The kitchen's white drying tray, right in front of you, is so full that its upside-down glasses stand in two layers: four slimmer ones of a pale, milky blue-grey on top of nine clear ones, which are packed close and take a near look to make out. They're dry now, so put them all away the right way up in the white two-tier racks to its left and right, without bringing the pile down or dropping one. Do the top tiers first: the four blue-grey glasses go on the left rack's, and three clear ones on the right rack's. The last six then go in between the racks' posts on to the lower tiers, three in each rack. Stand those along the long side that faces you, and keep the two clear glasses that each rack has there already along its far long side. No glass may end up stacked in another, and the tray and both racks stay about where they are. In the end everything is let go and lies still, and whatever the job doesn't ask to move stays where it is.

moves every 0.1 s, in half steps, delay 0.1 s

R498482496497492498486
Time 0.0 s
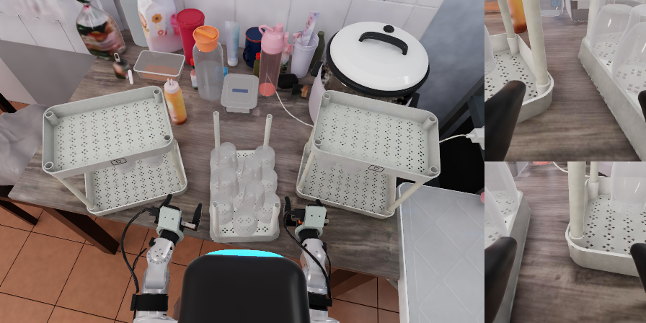C559 R546707344499521598600509499078e542698253 L463704340525521595597503474078e453691251

R493462493493482493486
R485446497489466487492
R475438504486454485500
R469442510481444482500
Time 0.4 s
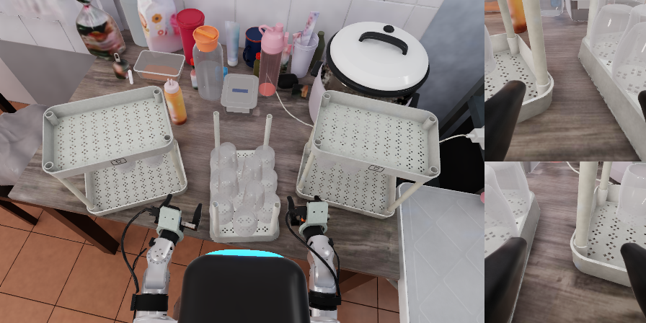C559 R545701343488526596599502512065e548696256 L463704340525521595597503474078e453691251

R465448512477440481500
R463452510474442481500
R461456509471444482500
R461454507469450478500
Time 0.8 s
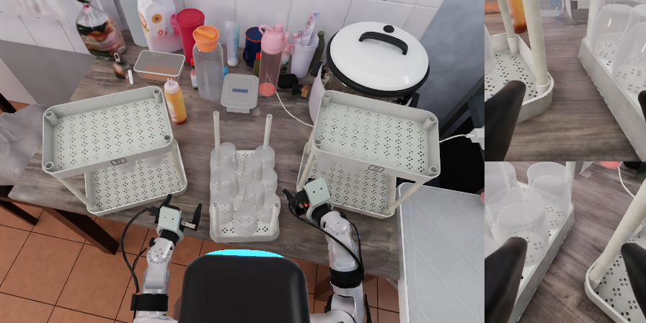C559 R538689346459540582588492547065e561685270 L463704340525521595597503474078e453691251

R460450504469454475500
R457446494465458473500
R456446486462462470500
R457448474462468468500
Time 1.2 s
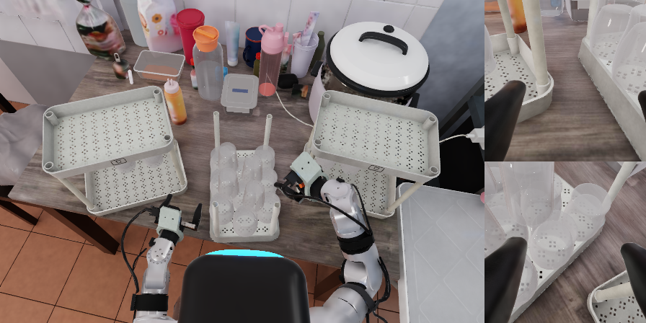C559 R529677347446559559567487574065e565666285 L463704340525521595597503474078e453691251

R460454467461474465500
R463456459462478463500
R463458456465478460500
R467474460468482465500
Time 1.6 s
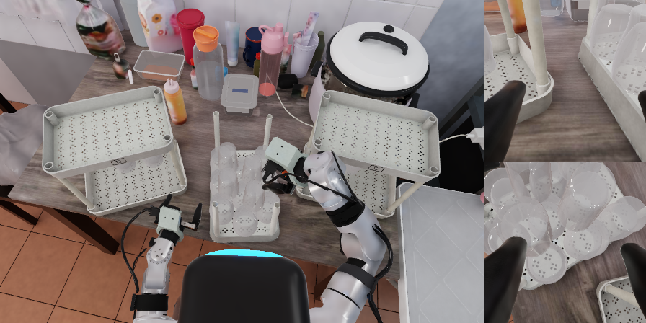C559 R518667340451581533546492589065e559645294 L463704340525521595597503474078e453691251

R474484467472486470500
R482500480481490482500
R487506491489492487500e473470500
R494500501496498495500e488480496
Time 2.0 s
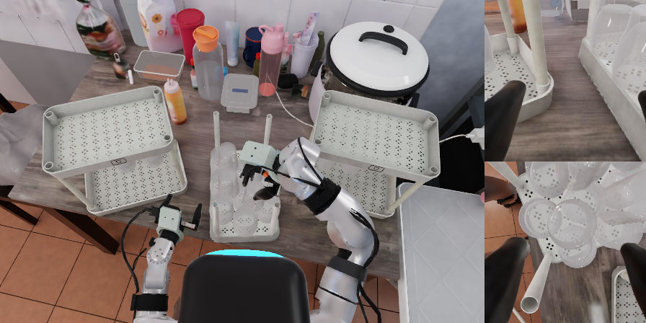C559 R513667334465593513533499594065e550634296 L463704340525521595597503474078e453691251

R493490503
R495486507501502506500
R497480508505502506500
R497480508505502506500
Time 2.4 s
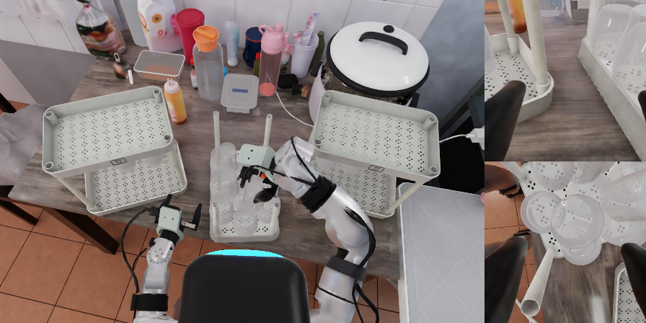C559 R513668333468594509532501595065e549632296 L463704340525521595597503474078e453691251

R495480507505504506500
R497482505504502505500
R498488503
R500494503
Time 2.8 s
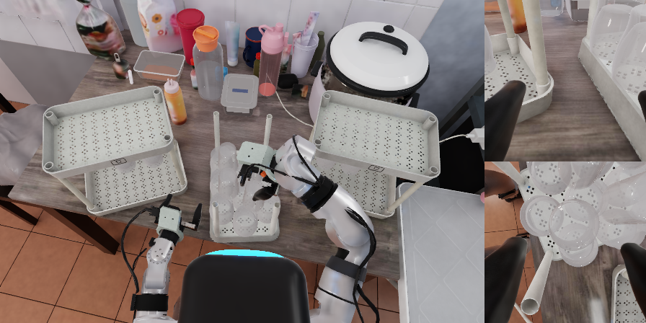C559 R512666334466593511532500595065e549632296 L463704340525521595597503474078e453691251

hold
hold
hold
R493524503
R487546505499502502500
